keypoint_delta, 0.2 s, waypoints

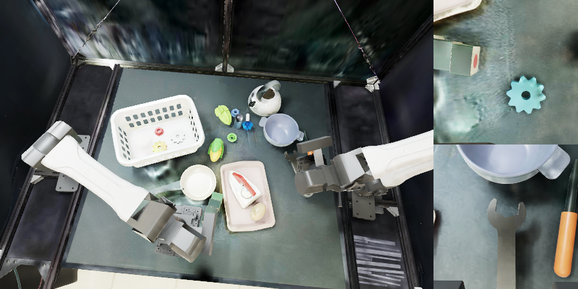R 292 788 231, -15 87 47, 96 2 28, 20. L -113 758 78, 20 98 1, -15 4 -99, 73. Camera 832, 2 91 41, 100 -2 0

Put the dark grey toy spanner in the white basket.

R495450477504496506465498496 L500500500499500496501500504
